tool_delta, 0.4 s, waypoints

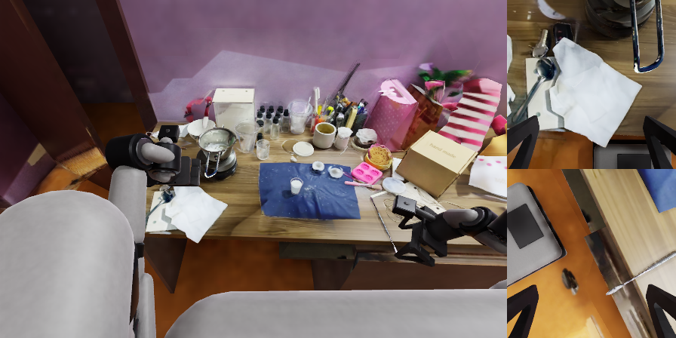R 372 581 315, -37 91 20, 47 0 88, 89. L -200 484 446, -1 85 53, 100 0 1, 89. Base. Camera 685, 0 71 70, 100 1 0

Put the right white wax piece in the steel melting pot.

R500500500 L500500500 B519502501
